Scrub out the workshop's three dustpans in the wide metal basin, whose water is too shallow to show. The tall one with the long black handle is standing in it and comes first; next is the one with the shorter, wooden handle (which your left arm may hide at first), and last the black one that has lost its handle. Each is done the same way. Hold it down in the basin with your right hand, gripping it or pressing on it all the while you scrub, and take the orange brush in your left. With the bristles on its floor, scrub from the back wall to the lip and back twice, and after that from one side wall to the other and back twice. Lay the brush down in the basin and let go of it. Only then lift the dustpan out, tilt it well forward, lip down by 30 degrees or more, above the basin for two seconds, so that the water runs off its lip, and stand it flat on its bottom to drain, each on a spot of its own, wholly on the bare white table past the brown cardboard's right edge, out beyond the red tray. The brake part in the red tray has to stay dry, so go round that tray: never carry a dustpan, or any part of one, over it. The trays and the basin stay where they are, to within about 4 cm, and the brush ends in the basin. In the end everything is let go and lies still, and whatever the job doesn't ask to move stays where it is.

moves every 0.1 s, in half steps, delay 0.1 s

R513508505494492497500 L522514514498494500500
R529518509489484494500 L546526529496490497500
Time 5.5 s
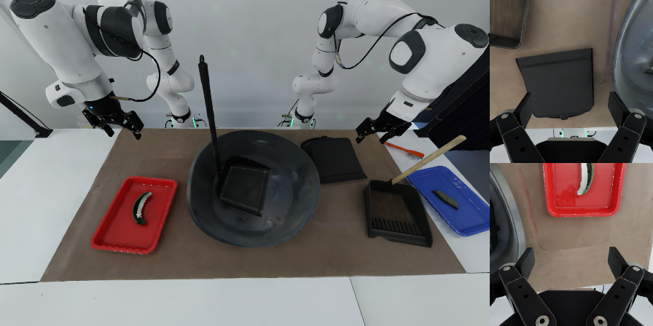C554 R405615354497600501400497509088e400565471 L617622363497600504400497497088e607564480

R534522512487480492500 L557532535494488497500
R542524524484476489500 L568538549492484497495
R546522535480474486500 L570538560491484494494
R550522540479472484500 L573540566489484494495
R537516541482478487500 L556528559489488492500
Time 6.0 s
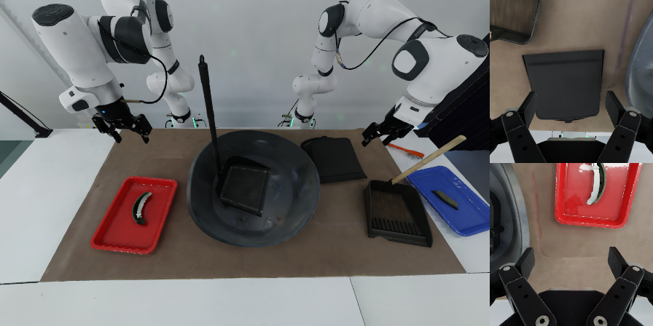C554 R412620353501600492400501496088e400564476 L629629367497600502401497488082e607564484

R537518541482478487495 L558530562489486492500
R541518540482476487495 L560532562490486490500
R548524537480474486500 L570538564490484490500
R538518536484478489500 L555532555491486492500
R540518536482478487500 L557532557491486492494
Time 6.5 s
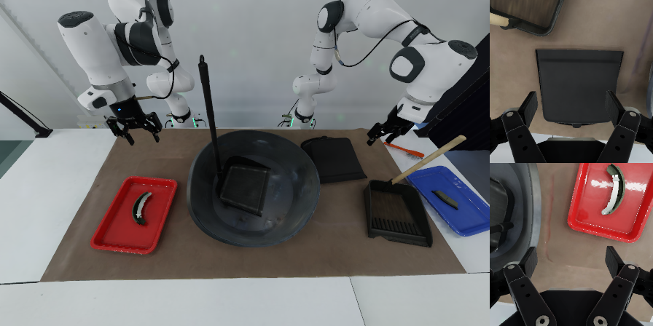C554 R418624356508598484402505483082e399563486 L641636375500600497402499480082e607563492

R542518536480476486500 L560532558491484492494
R546520537479474484500 L570536562492482490494
R536516535484478487500 L555528553491486492500
R536516537482478487500 L555530555491486492500
R538516536480476486500 L557530555491484492500
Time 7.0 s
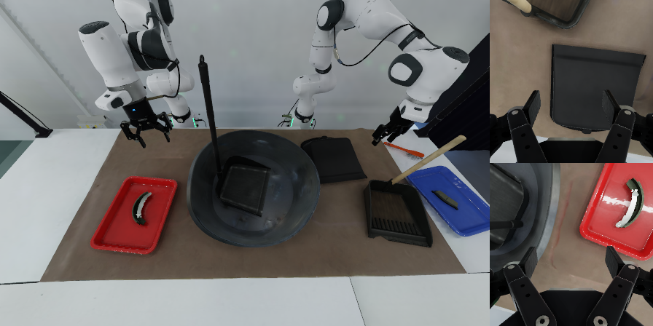C554 R426628359516596477405509469082e397562492 L651643382502600494404500472076e607562498

R544518535478474486500 L566536561490482490500
R532514534482478487500 L553526553491486492500
R534514537482478487495 L555528555491486492494
R534514535482476487495 L557528555491486492494
R540516536479474484500 L566534559490484490495
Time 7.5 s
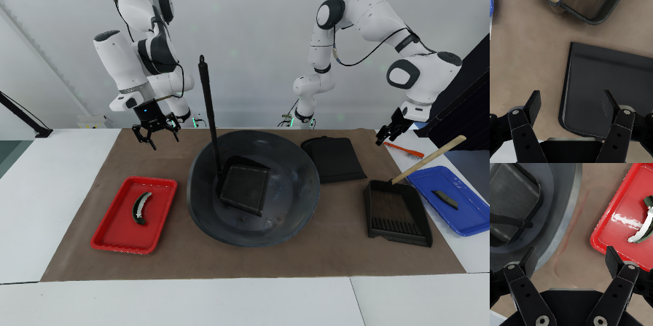C554 R434633361526592470412510454077e395563498 L664650390505599491407501462070e607562502

R533512532482480487500 L552526550492486490500
R533512532482480487500 L551528552491486492500
R534512535480478486500 L553528553491486492500
R541514534479474484500 L562532558490484490500
R531510532482480487500 L550524550491486492500
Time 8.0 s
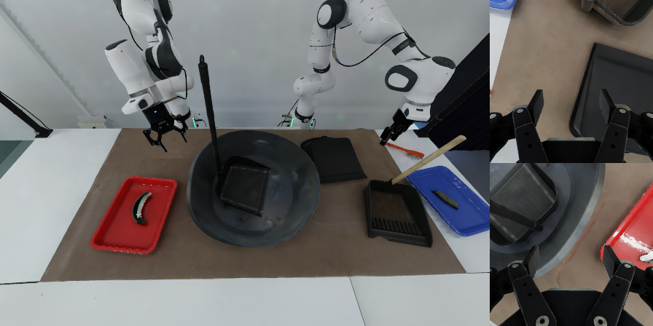C554 R441637364536587466419510442077e393563500 L676657398509599488411502454070e607562504

R530512534482478487500 L549526552491486492494
R534510535482478487500 L553526553491486492494
R540512536479474484500 L563530556492484490494
R531508532482480487500 L550524548493488493500
R531508532482480487495 L550526548493488493500
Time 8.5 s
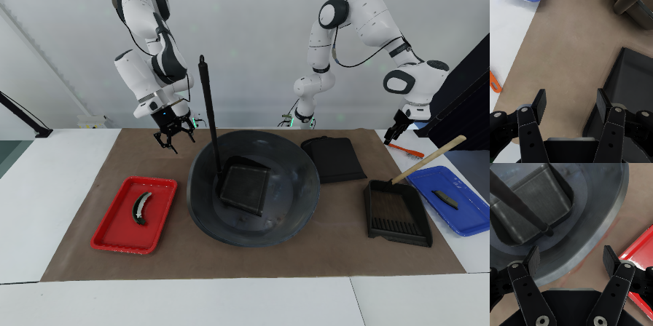C554 R447641366545582464428509431077e390563501 L686662405512598485416502446064e608562505

R533508532480478486495 L554530547491488492500
R539510534478474486495 L566536551492486490500
R529506532482480487500 L555532545493488493500
R531508530482480487500 L557536543495490493494
R535508531482478487500 L563538542495490493494
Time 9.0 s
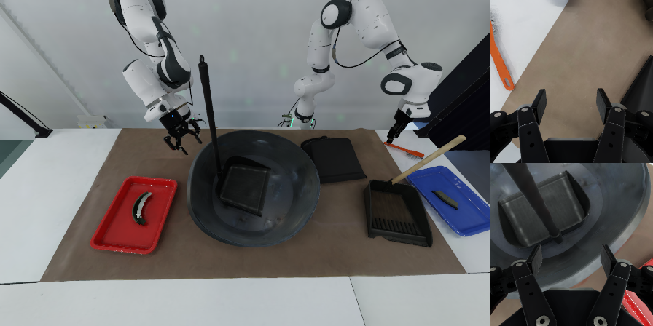C554 R454646369553576463438506422072e386564499 L695668412516597482421501438063e609563505

R543510530479474484500 L573542546496488491495
R533506529484480487500 L560536540497492493500
R535506519486484489500 L560538540495490493500
R541506508488488490500 L562538540495490493500
R551506499488488490500 L571542544493488493500
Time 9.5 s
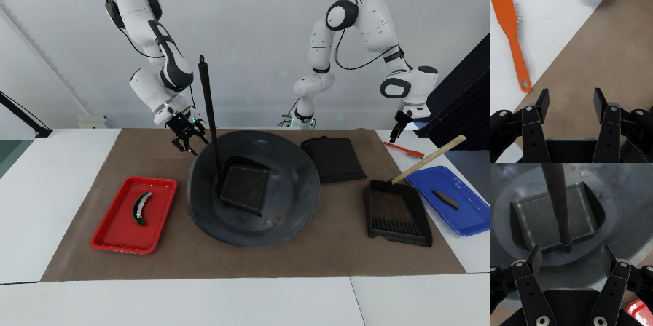C554 R462648372562569464448502415072e383564495 L707674419521596481427502432057e612563501

R539508497491490492500 L556536537495492495500
R523508494494494497500 L556540537492490497494
R508502489 L557540533492490497494
R503496486 L559540533493488495495
R501492486 L555538533493490495500
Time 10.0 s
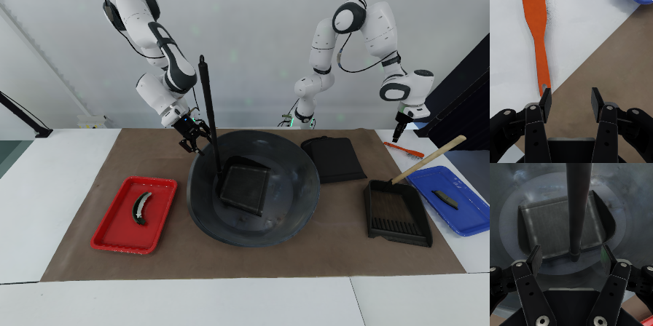C554 R467650373565567465452501412072e382564492 L718681427524595479433501426051e617563496

R500492488 L539526519497494495500
R500494488 L530526514496496497500
R500494488 L523522506
R500494488 L524522504
R502494488 L524522504497498495500
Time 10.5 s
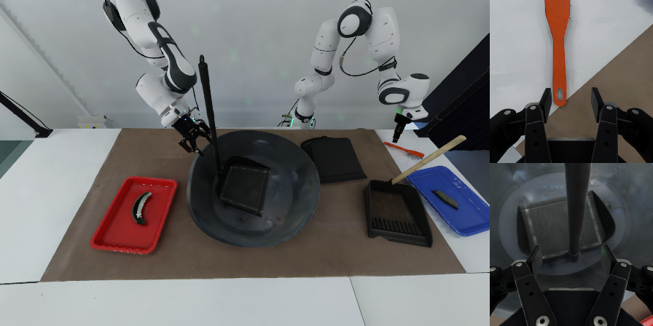C554 R467650373565567465452501412072e382564492 L722686431525594478436500423051e620564491

R502494488 L522520502
R502496490 L520518500
R502496490 L518516499
R501498492 L518514499498500498500
R501498492 L520510500
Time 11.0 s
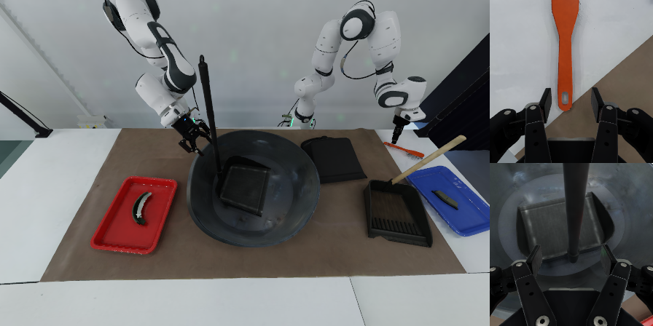C554 R467650372566567465452501412072e382564492 L724690432526594478437499422051e622565488

R501498492 L519506497
R501498492 L517502497
R501498492 L513498494
R501498492 L511498494
R501498494 L511496494
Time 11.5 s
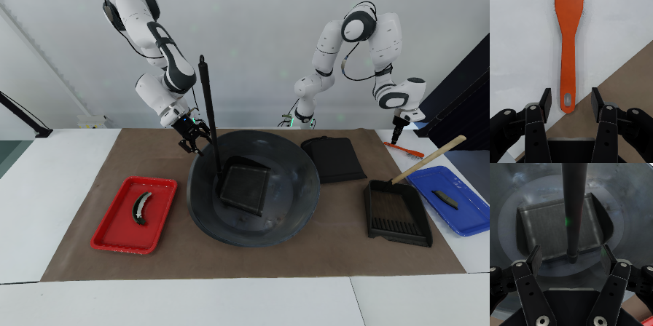C554 R467650372566566464452500412072e382564492 L725691433526594478437499422051e623565486

L511496494
L511496494
L511496494
L511498494
L509498496
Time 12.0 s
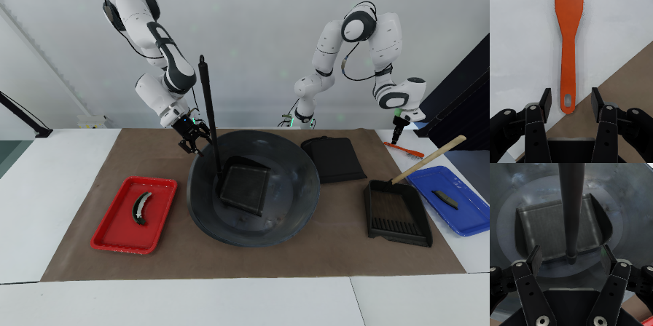C554 R467649371566566464452500412072e383564491 L726691432527594477437499422051e623565486

L507500497
L504500499
L504500499
L504500499
L504500499
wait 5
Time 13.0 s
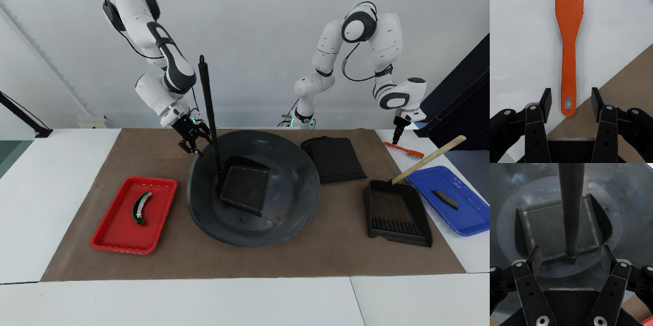C554 R467649371566566464452500412072e383564491 L727691432527594477437500423051e623565486

hold
hold
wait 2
R518502491500500500490 L496516499
R531506485500500500490 L496530499
R539508479500500500491 L494540501
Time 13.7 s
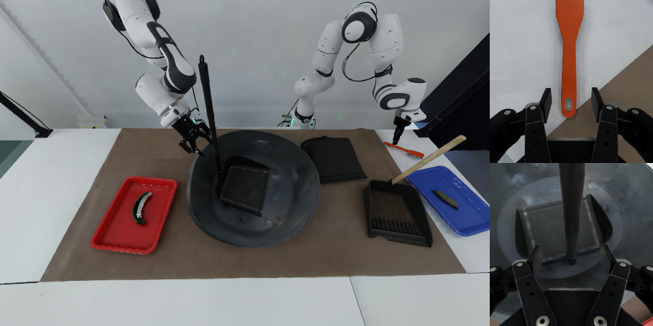C554 R469649371567565464452501412063e384564490 L727693432527593477437499423051e624566484

R535512478 L494538501
R529512477 L492536499
R522510478 L492528497
R518508481 L494524497
R515506483 L496520499
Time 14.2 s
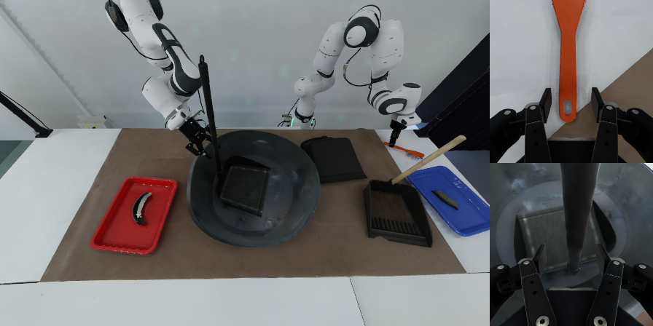C554 R474650368566566464452500412062e388563486 L726698432527593477437500423051e626567479

R515506484 L498518500
R517504485 L500518502
R515504486 L502516502
R510504490 L502512500
R503504492 L504506501
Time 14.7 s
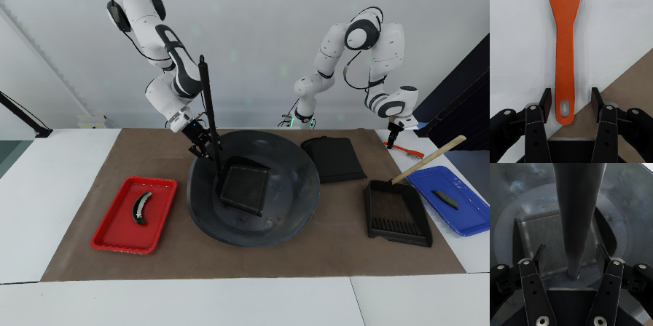C554 R477651366566566464452500412062e391563484 L725701432528593478437500423051e627568477

R501504494
R499502496
hold
hold
R500502498500502500460 L500502500500498500460
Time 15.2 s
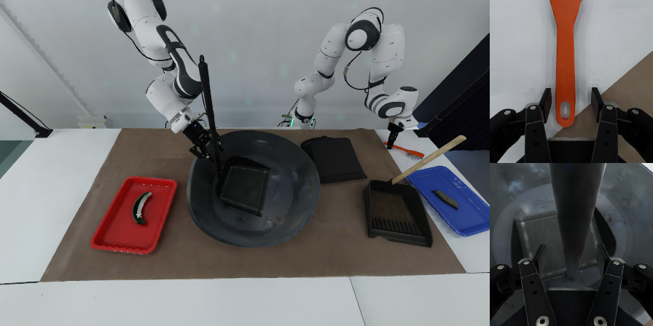C554 R477651366566566464452500412062e392563484 L726701432528593477437500423051e627568476

R500502498500502500460 L500502502500498500460
R500502498500500500460 L498502502500498500460
R500502500500500500460 L496504501500498500467
R498502500500500500473 L496504501500498500476
R500502500500500500478 L496504501500498500476
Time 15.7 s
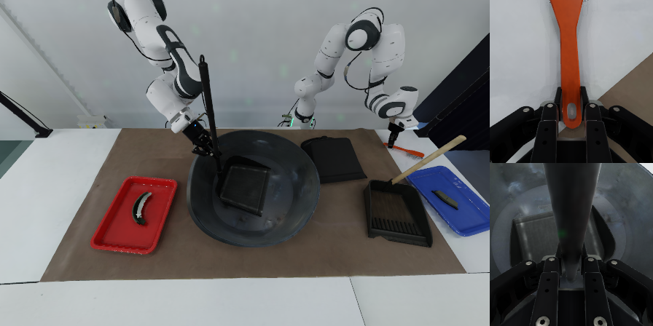C554 R477651366566565463451500413021e392563484 L726701432528593477437500422024e627568476

R500502500500500500479 L495504503500500500476
R500502500500500500479 L495504503
L495504503
L495504503
L495504503
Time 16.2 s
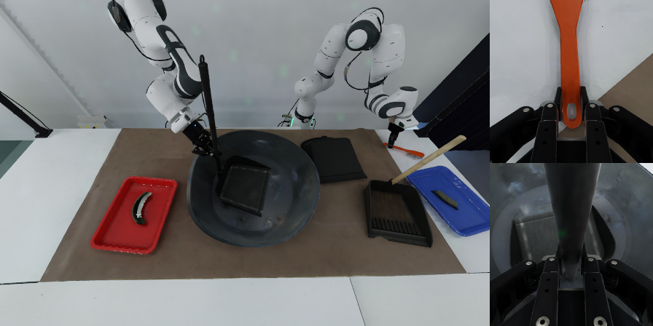C554 R477651366566565463451500413021e392563483 L726701432528593477437500422024e627568477

L495504503
R500504500 L495474503
R502506500 L495444503
R502506498 L495430503
R502506500 L484406497
R502506500 L469392492495502505490
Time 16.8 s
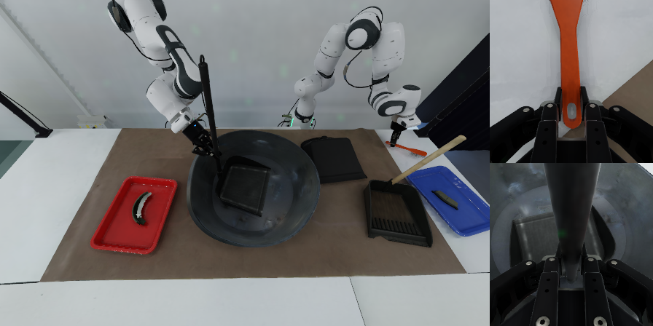C554 R477651365566565463451500413021e392563483 L729695432530593480436504423024e625567482

R502506500 L461382493493504507490
R502506500 L460404497493502507490
R502506500 L445410498493510507490
R502506500 L435416500495516505490
R502506500 L423414500497522506490
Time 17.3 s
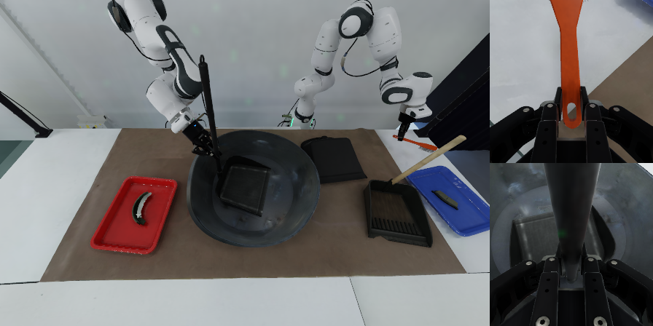C554 R477651365566565463451500413021e392563483 L725681429528593477432502427024e619564493

R502506500 L431430501497516504490
R502506500 L420432502497522504490
R502506500 L411438500498526502490
R502506500 L407442499500530502490
R502506500 L399440498498536502490
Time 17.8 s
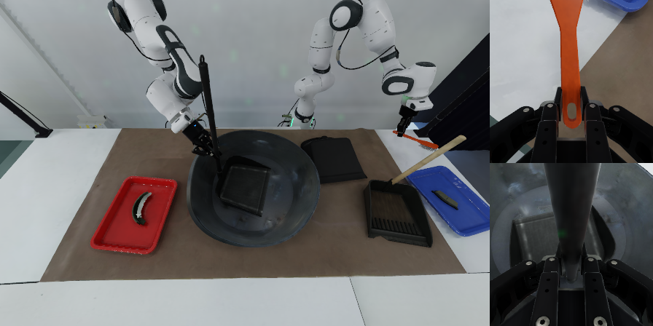C554 R477651365566565463451500413021e392563483 L715671426523593472422501437024e612563506

R502506500 L396438499498540502490
R502506500 L400440502498538502490
R502506500 L396440499498540500490
R502506500 L393440496498540500490
R500506500 L399444496498538500490
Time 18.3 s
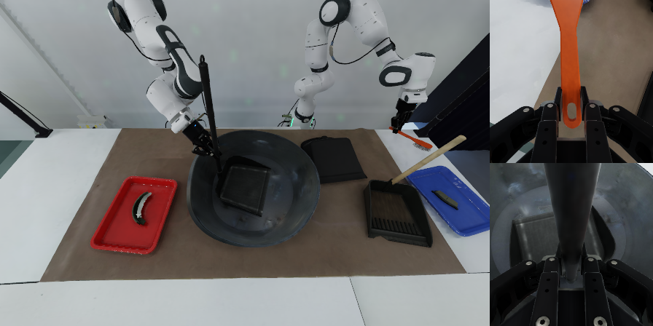C554 R477651365566565463451500413021e392563483 L699661422515593467409500459024e605565519

R500506500 L397446495498538500490
R500506500 L397448497498540500490
R500506500 L399450498500538500490
R500506500 L395452495500538500490
R500506500 L393454494500538498490
